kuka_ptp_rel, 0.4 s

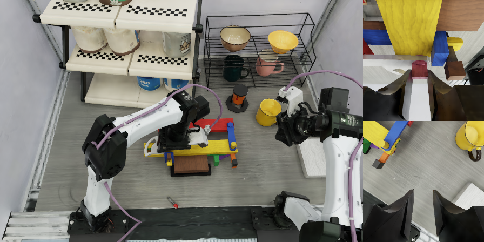R joints -15 56 65 -70 -30 -42, 211 -289 224, 54 39 -74, 58 -82 0, 28. L joints -51 113 96 -82 -6 36, 225 90 117, -3 18 -98, -100 -6 1, 22. Camera -193 21 953, 53 0 -85, -2 -100 -1

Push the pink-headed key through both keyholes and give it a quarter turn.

R: GRIP(28.6)
L: PTP_REL {A1 5.04, A2 1.80, A3 2.88, A4 -1.14, A5 4.01, A6 -21.38}
L: GRIP(0.0)
